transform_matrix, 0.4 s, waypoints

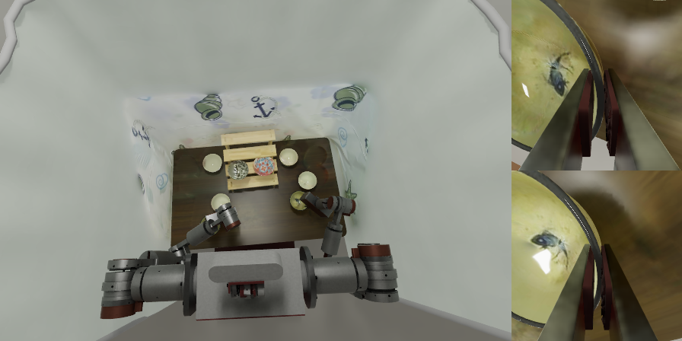R 309 -312 65, 14 17 -98, -63 -74 -22, 3. L 243 176 78, -8 23 -97, 30 -92 -24, 6. Camera 74 -34 1425, 32 0 -95, -4 -100 -1
right matrix: 0.761 -0.633 0.141 0.309 -0.649 -0.741 0.171 -0.312 -0.004 -0.222 -0.975 0.065; gripper: 0.003
left matrix: 0.952 0.297 -0.077 0.243 0.307 -0.925 0.225 0.176 -0.004 -0.238 -0.971 0.078; gripper: 0.006

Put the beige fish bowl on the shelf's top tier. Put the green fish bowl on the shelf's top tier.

right matrix: 0.703 -0.694 0.155 0.369 -0.711 -0.685 0.160 -0.270 -0.005 -0.223 -0.975 0.149; gripper: 0.000
left matrix: 0.990 -0.140 0.029 0.319 -0.143 -0.964 0.223 0.138 -0.003 -0.225 -0.974 0.170; gripper: 0.000
